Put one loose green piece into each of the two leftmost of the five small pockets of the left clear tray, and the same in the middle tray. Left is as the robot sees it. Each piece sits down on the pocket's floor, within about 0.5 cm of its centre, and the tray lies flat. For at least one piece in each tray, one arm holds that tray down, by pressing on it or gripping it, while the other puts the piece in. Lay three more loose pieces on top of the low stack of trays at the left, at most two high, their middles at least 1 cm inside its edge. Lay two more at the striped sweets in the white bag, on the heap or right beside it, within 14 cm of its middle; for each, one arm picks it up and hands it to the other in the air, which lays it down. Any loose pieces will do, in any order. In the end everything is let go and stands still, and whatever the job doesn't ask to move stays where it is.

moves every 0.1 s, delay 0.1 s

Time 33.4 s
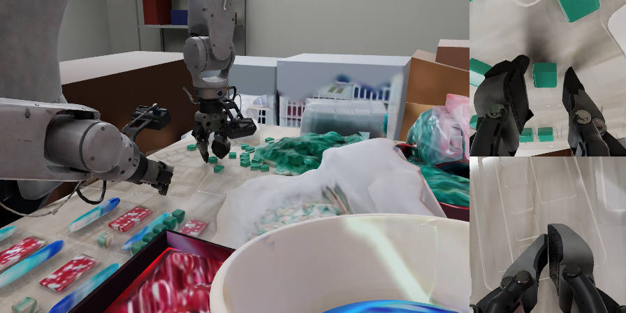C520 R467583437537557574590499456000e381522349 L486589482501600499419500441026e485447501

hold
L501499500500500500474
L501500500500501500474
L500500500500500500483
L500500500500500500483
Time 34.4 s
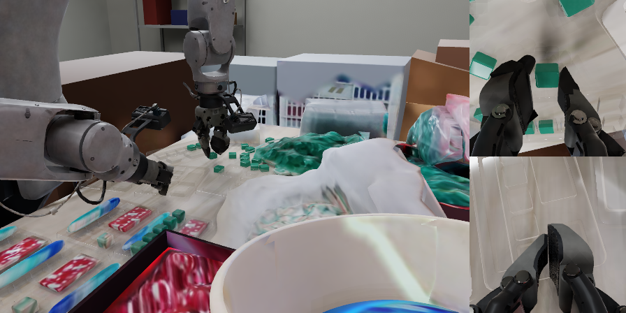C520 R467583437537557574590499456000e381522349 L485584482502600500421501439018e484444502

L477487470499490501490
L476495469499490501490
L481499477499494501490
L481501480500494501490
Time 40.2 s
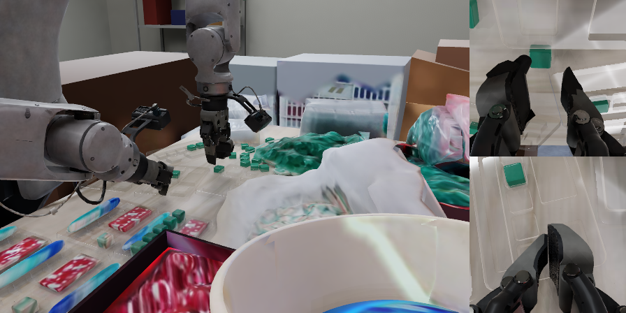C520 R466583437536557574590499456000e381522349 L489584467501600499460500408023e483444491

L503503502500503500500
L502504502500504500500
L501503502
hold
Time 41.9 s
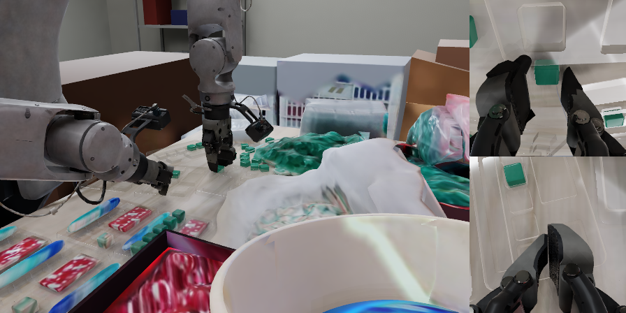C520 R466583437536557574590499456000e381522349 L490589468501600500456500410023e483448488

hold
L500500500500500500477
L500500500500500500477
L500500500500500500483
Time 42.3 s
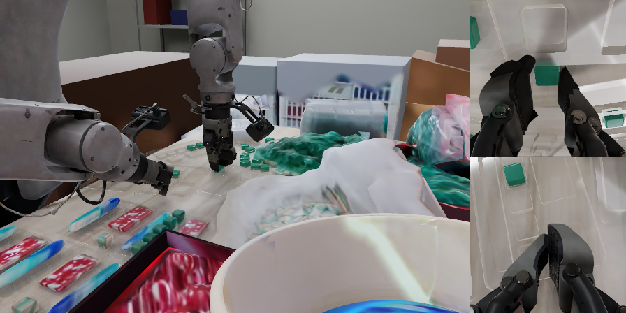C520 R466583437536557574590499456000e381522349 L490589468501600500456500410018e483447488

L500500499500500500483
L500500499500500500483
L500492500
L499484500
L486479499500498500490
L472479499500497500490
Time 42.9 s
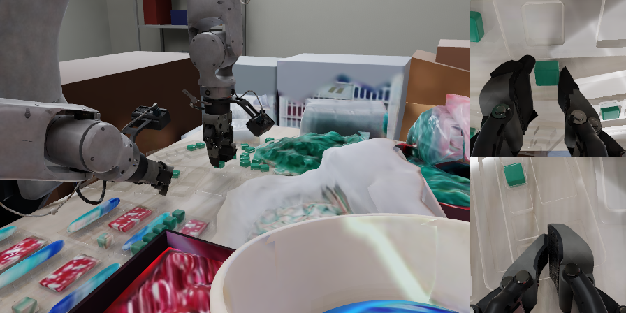C520 R466583437536557574590499456000e381522349 L490585467502600500456501410018e483444488

L465488497500496501490
L468496497500496501490
L473500498500496501490
L476501499500496501490
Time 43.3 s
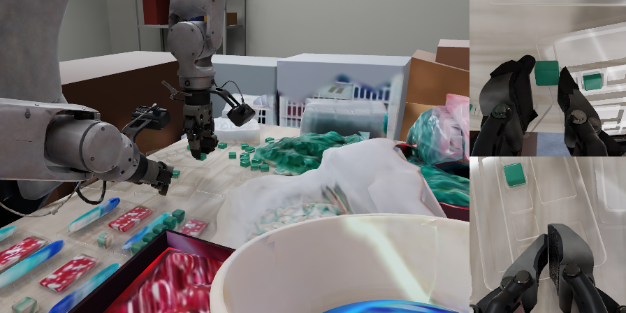C520 R466583437536557574590499456000e381522349 L477580466502600500462501407018e482440489

L480503499500496501490
L482504499500496501490
L486504500500496501490
L488504500500496501490
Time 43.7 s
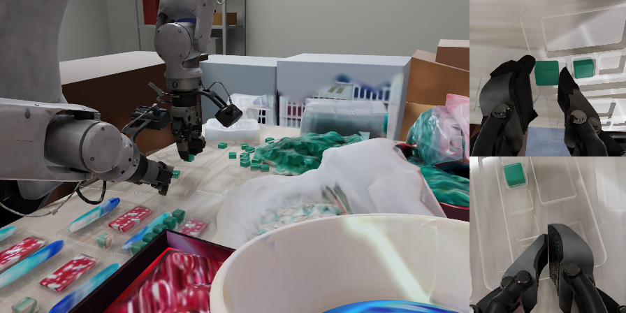C520 R466583437536557574590499456000e381522349 L472581466502600500467501406018e483442489

L490504500500496501490
L491504500500496501490
L492505501500496501490
L492505501500496501490e500504495
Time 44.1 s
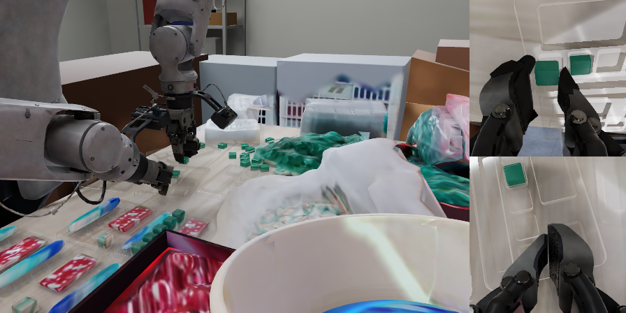C520 R466583437536557574590499456000e381522349 L469583466502600500473500404018e483444490

L492504500500496501490e499504494
L493504501501496500490
L494503501
L495502500
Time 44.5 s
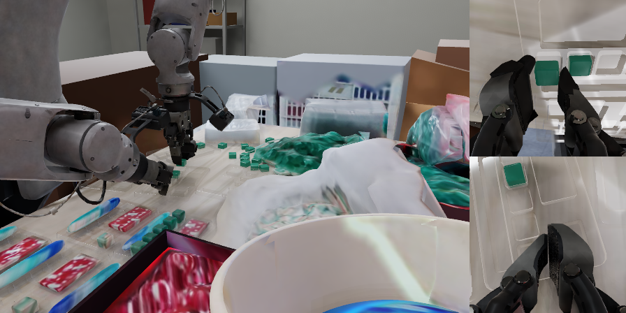C520 R466583437536557574590499456000e381522349 L468584466502600500479500402018e483445489

L497501500
L497500500
L498500500
L498501500
hold
L499503501
L501506501500501500490
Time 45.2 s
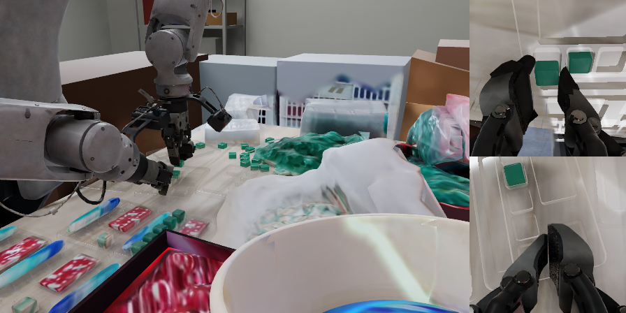C520 R466583437536557574590499456000e381522349 L467585466502600500479500402018e483446489

L501505500
L500505500
L499506500
L500505500e499502492
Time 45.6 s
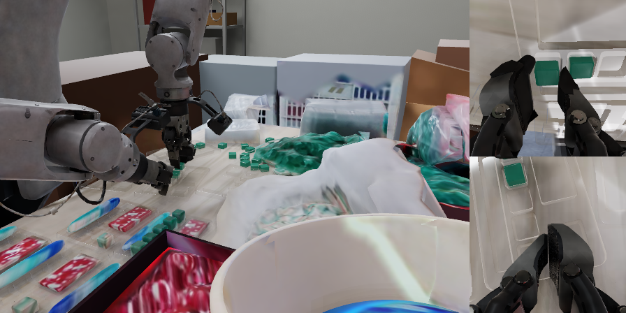C520 R466583437536557574590499456000e381522349 L467587466502600500478501402018e483447488

L501502500e498499493
hold
L502499501
hold
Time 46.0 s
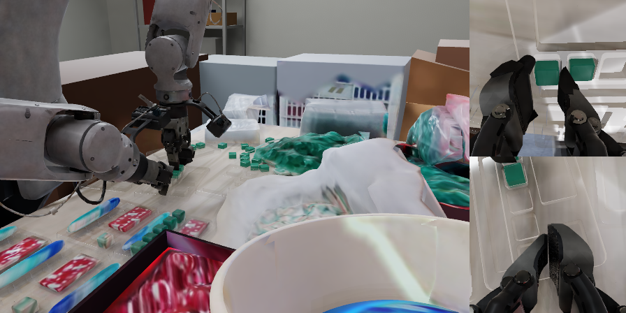C520 R466583437536557574590499456000e381522349 L466587466502600500478500403018e483448486

hold
L500500500500500500514
L500500500500500500509
L500500500500500501507
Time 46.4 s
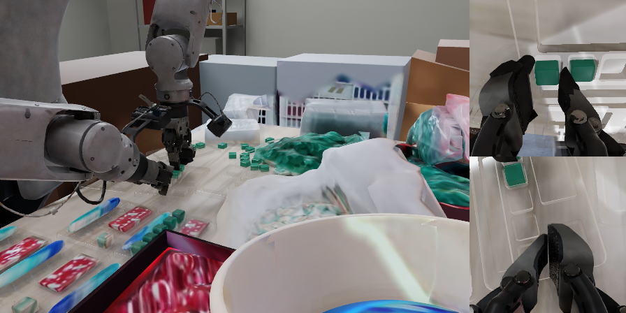C520 R466583437536557574590499456000e381522349 L467587466502600500478501403022e483448486

hold
hold
hold
R499493499 L501493500
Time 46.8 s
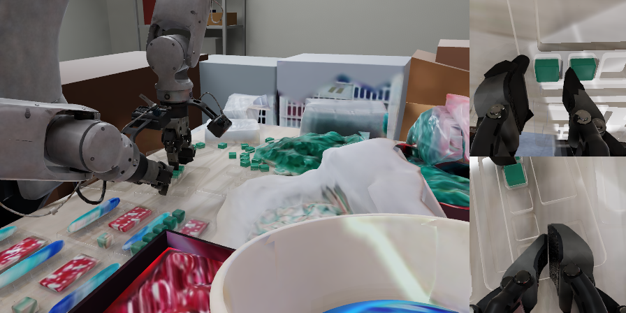C520 R466583437536557574590499456000e381522349 L466587466501600500478500402026e483447486

R499486499 L501485500
R501483499503499498500 L510482508500499500500
R504482499505499496500 L520484516500497500500
R505485497505500496500 L528491523500496499500
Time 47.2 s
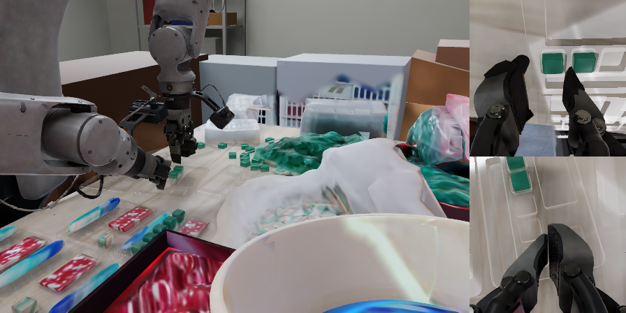C520 R466579437536555576591499458000e380521348 L471581469501600500479500402026e483442489

R505484497505500496500 L529496524500497500500
R504486497504499496500 L528499522500497500500
R505485495504499496500 L529500522500497500500
R507483495505500495500 L529500523500496500500
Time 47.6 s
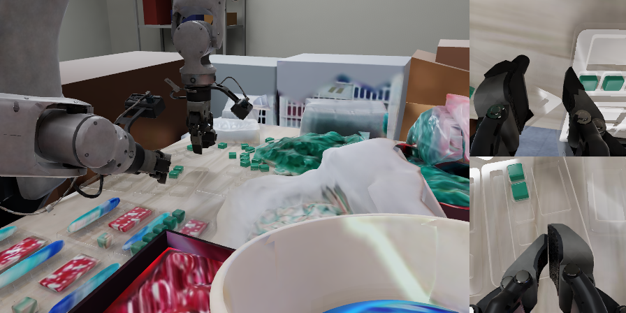C520 R466575436537549579591498458000e379520346 L480581476501600499483500402026e483439495

R507486496504500496500 L520500516
R506486495504500497500 L516500513501498500500
R507483494505499496500 L516501513500497501500
R509482492506499495500 L519502515500496500500
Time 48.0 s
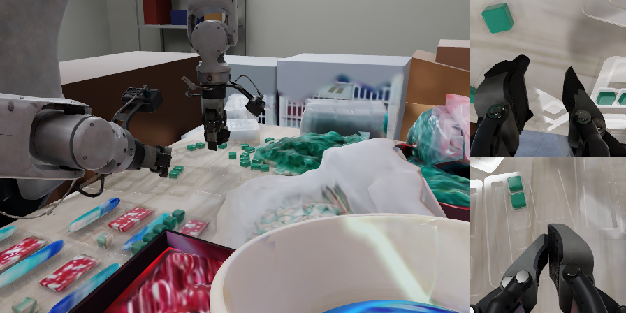C520 R468570434539542582591496459000e379519344 L490581483501600500487500401026e483439499

R509483492506500495500 L515503513500496500500
R509484491505500495500 L510505510501496500500
R508483491505500495500 L508505509501496500500
R509482491506500495500 L504505507500496501500
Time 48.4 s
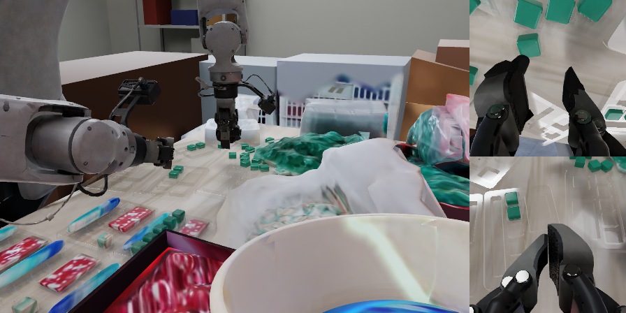C520 R470565432540534585591494460000e379518343 L495581487502600500492500400026e483440501

R508483491506499495500 L503506506500496501500
R509484491505499495500 L502506504500496501500
R509485492504500495500 L501505503500497501500
R507488494503500496500 L500503502
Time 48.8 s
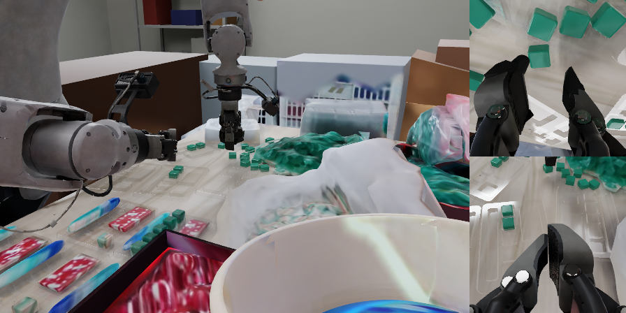C520 R473559429541524588591490460000e379517342 L497583489502600500497500400026e484441503

R505489495503500497500 L499503502500498501500
R505490496504500497500 L499503502
R505490496504500497500 L499503501500497501500
R505492496502500498500 L499502501
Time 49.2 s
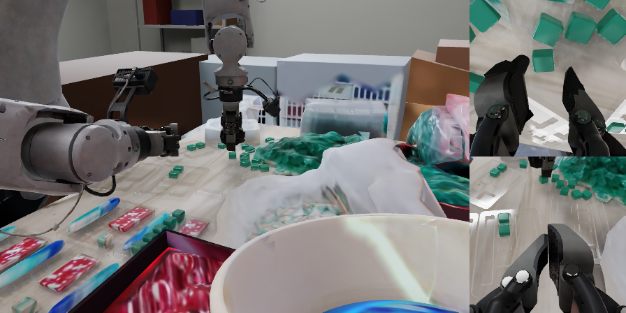C520 R473557428541519589591489460000e380516341 L498584490502600500499500400026e484442503

R505490497503500497500 L500503501500498500500
R505489496505499495500 L500504502500497500500
R504492497504500496500 L500504502
R504495499 L499502501
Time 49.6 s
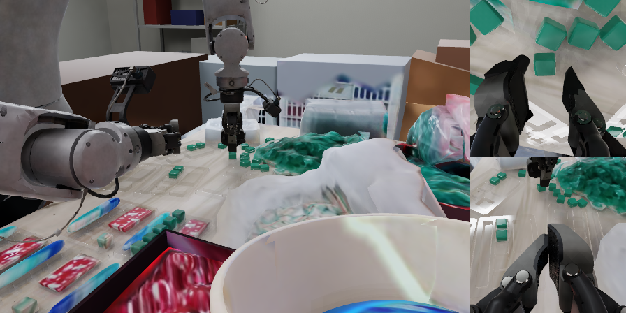C520 R474554427541514590591487461000e380516341 L498585490502600500503500400026e484443504

R502495501
R502495501 L498501500
R502495500
R502495500 L498501500
R501496500
R501497501
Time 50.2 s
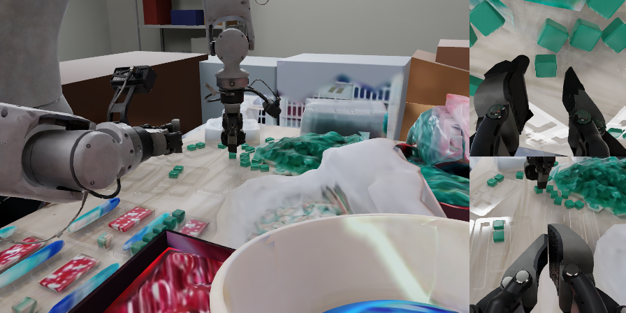C520 R475554426541513590591487460000e381516341 L498585490502600500503500400026e484444504

R501498500
hold
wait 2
L500502501
L501504501500499501500
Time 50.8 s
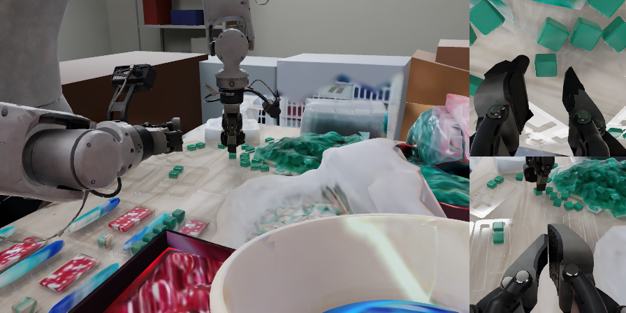C520 R475553426542512590591487460000e381516341 L498586490502600500503500400026e484444504

L501507501
L501508500
L499508500
L500504499
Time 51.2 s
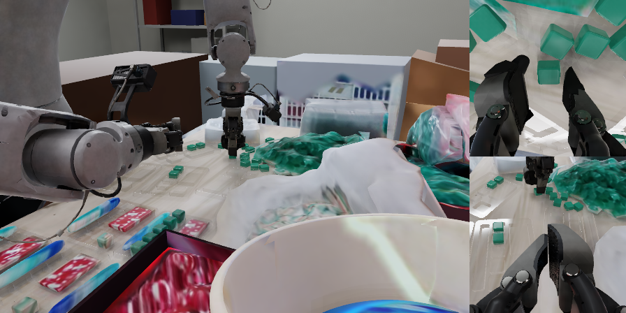C520 R475553426542512590591487460000e381516341 L498588491500600500504500400026e484446504

hold
hold
hold
hold
R500500500500499500531 L500500499500500499474
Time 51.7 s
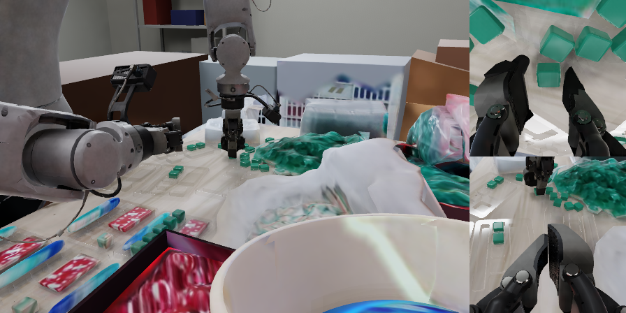C520 R475553426541512590591487460000e381516341 L498589491501600500504500400026e485447504

R500500500500500500531 L500500499500500499474
R500501500500500500523 L499500500500500500483
R499502500500500501506 L499500500500500500483
L499500500500500500483
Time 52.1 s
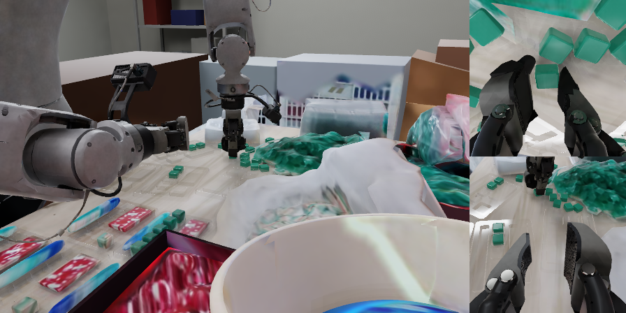C520 R475553426541512590591487460029e381516341 L498589491502600500504500400017e485447504

hold
hold
R500497502501500499500 L499492500
R501493504502499498500 L500485500
R502487506504499497500 L502473499496502500490
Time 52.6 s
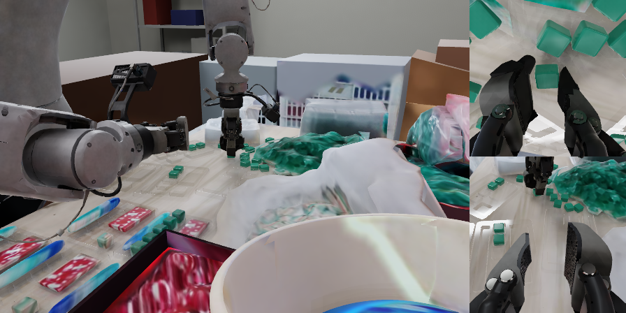C520 R475552427541511590591487460029e381516341 L497587490501600500504500400017e484445504

R503483508505499496500 L502465498492504499490
R502488505503500497500 L503475500494503499490
R502489505502500498500 L501476498495503499490
R502487506503499498500 L498470494494504499490
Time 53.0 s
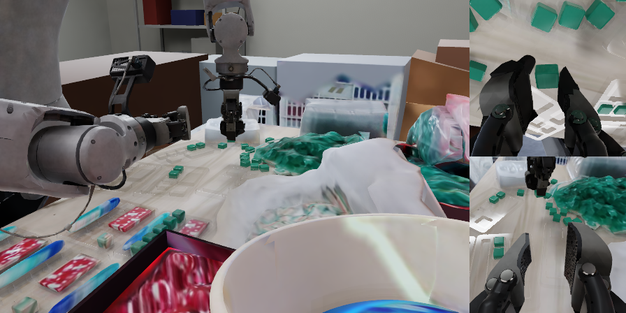C520 R476548429541506591591485461029e381517342 L497577489501600492499492400017e482435509

R503485506504499497500 L499465493494503499490
R503484506504500496500 L498465491493503499490
R503485506504500497500 L497465488493504499490e484474519
R503485507504499497500 L496467488493503499490
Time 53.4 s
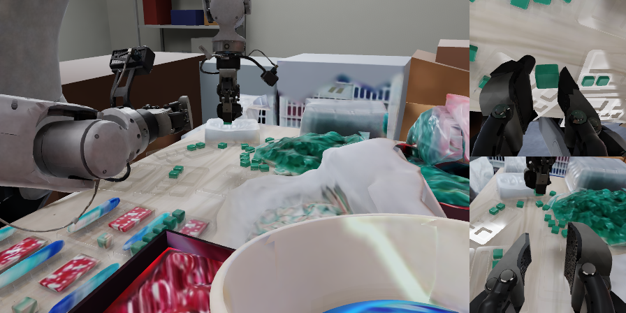C520 R477543431540500592590484460029e382518343 L495564485501598483494483402017e477425513

R503484507504499497500 L496467486493503499490
R503484506503499497500 L495466485493504499490
R502485506503500497500 L496468485493504499490
R503484507504500496500 L495468486493503499490
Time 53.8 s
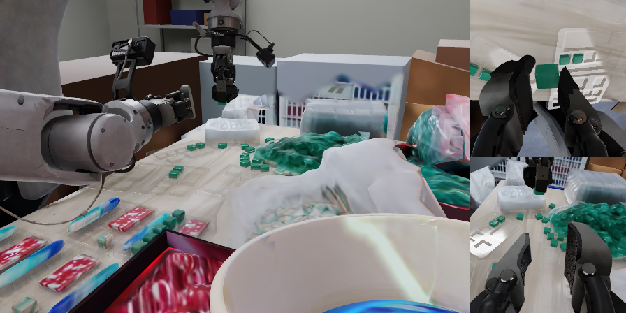C520 R478538434539494592590482461029e384518344 L492549478500596472488472405018e470415520

R503484508504499496500e507500501 L494467485493504499490
R503486507504499497500e507500501 L495468485493504499490
R502487507504499498500 L496468485493504499490
R502487508504499497500 L495467485492504499490
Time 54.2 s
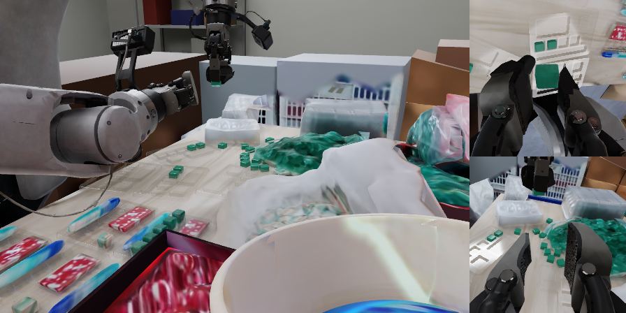C520 R478532437538488592590481460029e386519345 L489537472498593462483463409018e463409525

R503487509504499497500 L495468486493503499490e480489517
R503489509504500497500 L495469485492504499490
R503489510504500496500 L494468482490505498490
R501493507503499498500 L497479488493503498490
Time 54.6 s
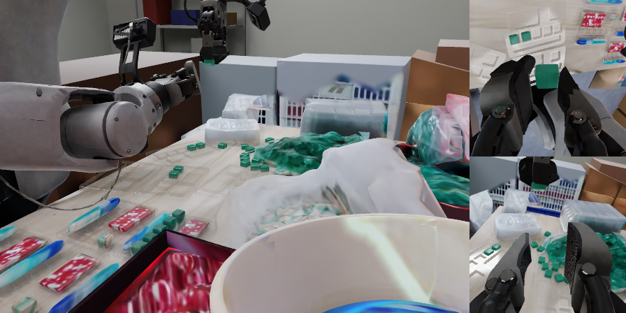C520 R479528440537481591589479460029e387520347 L486524465496587452477452415018e456406530

R502494507504499498500 L497484489494503499490
R502494508505499497500 L495484485492505500490
R502495509505499496500 L495488482489506499490
R502496508505499496500 L496494484489505499490
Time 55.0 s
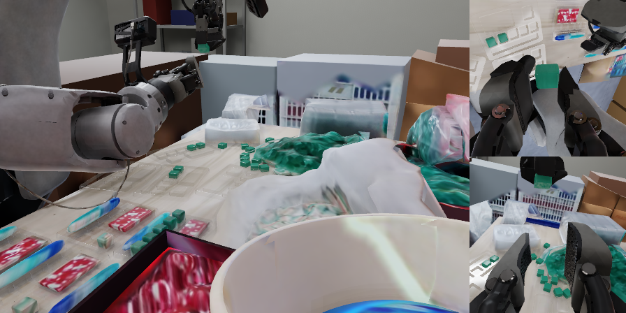C520 R480526443534474590589477460029e390521350 L484518459493581442471443423018e454406534

R502497506505499496500 L497501487490505500490
R502497505505499496500 L498504489490505499490
R502497504505499496500 L499506492490505499490
R501498504505499496500 L499506494490505500490
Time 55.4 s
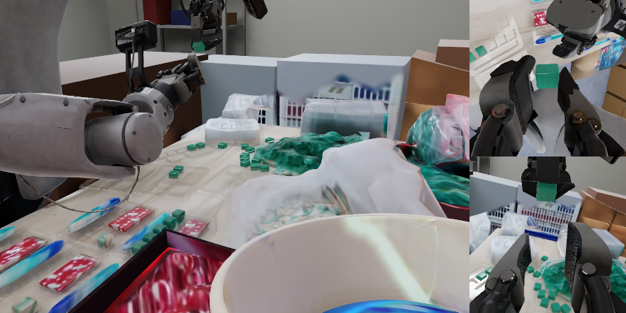C520 R481525444532467589588476459029e392522353 L482519455489573433466434433018e457411537

R501498504505499496500 L501505495490505500490
R501498503505499496500 L501504496490505500490
R501498503505499496500 L501504496490505499490
R501499503504499496500 L501504497490505499490
